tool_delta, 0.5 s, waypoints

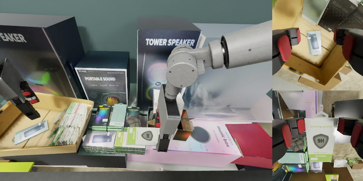R 132 594 302, 1 100 0, -6 0 -100, 82. L -589 559 445, -3 100 5, 47 6 -88, 106. Base. Camera 803, 1 67 74, 100 -2 0

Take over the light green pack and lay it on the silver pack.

R500500500500500500488 L683597512493503525500 B500500500
